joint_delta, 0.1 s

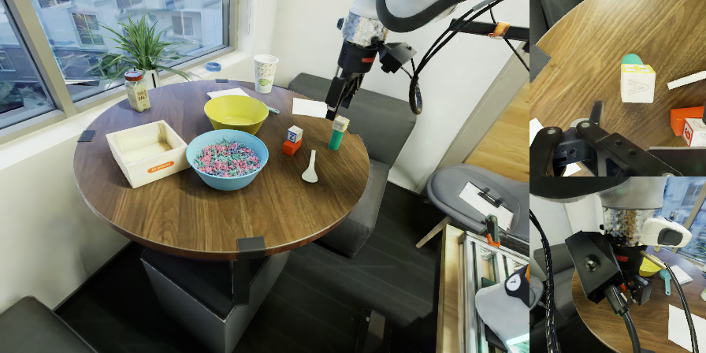R joints -9 -3 -2 -120 0 119 -7, 533 -101 104, 3 0 -100, 9 100 0, 88. Camera 407 514 394, 34 -67 -66, -85 -52 10

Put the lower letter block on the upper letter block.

R520567521588497462558499
